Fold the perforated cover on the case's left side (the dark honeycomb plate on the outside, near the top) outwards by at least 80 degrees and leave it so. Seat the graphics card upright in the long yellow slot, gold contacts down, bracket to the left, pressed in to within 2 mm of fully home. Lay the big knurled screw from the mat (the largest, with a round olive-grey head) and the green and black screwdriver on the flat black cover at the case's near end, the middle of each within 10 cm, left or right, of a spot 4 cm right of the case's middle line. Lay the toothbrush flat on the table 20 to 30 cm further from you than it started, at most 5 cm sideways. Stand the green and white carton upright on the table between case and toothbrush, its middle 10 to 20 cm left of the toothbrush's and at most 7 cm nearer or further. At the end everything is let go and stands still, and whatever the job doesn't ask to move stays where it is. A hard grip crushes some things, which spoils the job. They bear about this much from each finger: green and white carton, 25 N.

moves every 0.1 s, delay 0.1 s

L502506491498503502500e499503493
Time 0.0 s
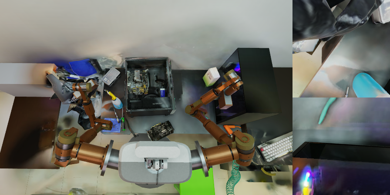C572 R623784333499600497500503600084e576775315 L398797359501596528580482558084e413799296

L508519466492510509500e497511473
L512533437484518515500e495517452
L515538417479523516500e494518437
L515534411478524514500e495515433
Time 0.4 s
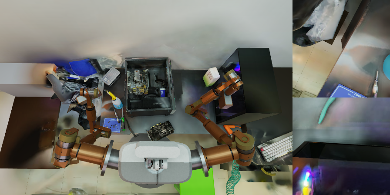C572 R623784333499600497500503600084e576775315 L400805345492598517588499547084e411803286

L514525421481521510500e497509440
L509514448488514506500e499504460
L505504480496506502500e500501485
L503500497
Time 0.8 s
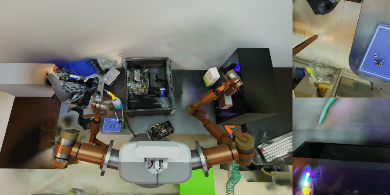C572 R623784333499600497500503600084e576775315 L404816313477597494596524516084e409807262

L502499501
L502499500
L502499500
L502499501
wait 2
L509505500498507499500e501500498
L531516497493524496500e500500492
L555527488487541492500e500500486
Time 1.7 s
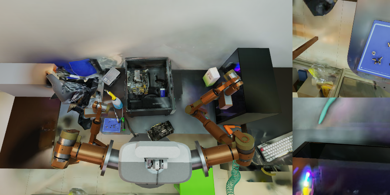C572 R623784333499600497500503600084e576775315 L406816313477597494597524511084e408807262

L567534475483548490500e501500483
L562531467484543490500e501500483
L540520472489528493500e500500488
L515508488495510497500e500500495
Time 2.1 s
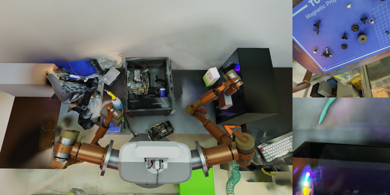C572 R623784333499600497500503600084e576775315 L433830302484597484582504443084e409807255

L503501498
hold
hold
hold
L499504499502496500460
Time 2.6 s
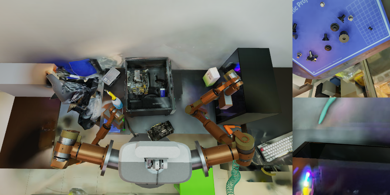C572 R623784333499600497500503600084e576775315 L435831300485597482579501439084e409807253

L499507498504491499460
L499508497504489499460
L499509496504489499474e481500492
L499509496504490499490e476500494
